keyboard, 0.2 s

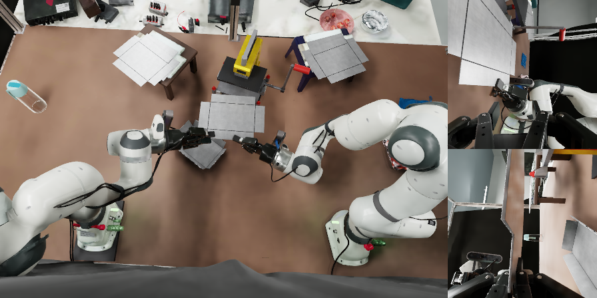R 68 1086 445, -90 -2 44, 0 100 4, 3. L -35 999 414, 93 30 20, 29 -95 6, 51. Camera 1286, 2 94 35, 100 -2 0

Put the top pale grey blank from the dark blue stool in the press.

R> x3 L> d2 f10 s1 i1 l2
